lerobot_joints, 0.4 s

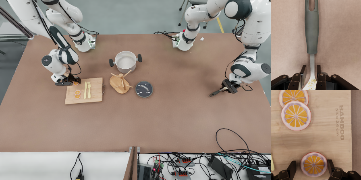R joints 3 13 -5 -152 6 166 -9, 419 -545 25, -1 0 -100, 5 -100 0, 68. L joints 5 32 23 -123 -25 152 111, 489 813 13, 1 0 -100, -90 -43 -1, 26. Camera 828 27 939, -34 -2 -94, 0 100 -2
{"right_j1.pos": 3.0, "right_j2.pos": 13.4, "right_j3.pos": -4.7, "right_j4.pos": -151.5, "right_j5.pos": 5.8, "right_j6.pos": 165.6, "right_j7.pos": -8.9, "right_grip.pos": 76, "left_j1.pos": 5.2, "left_j2.pos": 31.9, "left_j3.pos": 22.8, "left_j4.pos": -122.8, "left_j5.pos": -24.6, "left_j6.pos": 152.0, "left_j7.pos": 111.0, "left_grip.pos": 29}

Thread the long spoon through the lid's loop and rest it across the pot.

{"right_j1.pos": 2.4, "right_j2.pos": 13.7, "right_j3.pos": -4.3, "right_j4.pos": -151.5, "right_j5.pos": 6.4, "right_j6.pos": 166.2, "right_j7.pos": -9.9, "right_grip.pos": 76, "left_j1.pos": 5.2, "left_j2.pos": 32.1, "left_j3.pos": 22.9, "left_j4.pos": -122.4, "left_j5.pos": -24.5, "left_j6.pos": 151.5, "left_j7.pos": 110.9, "left_grip.pos": 29}
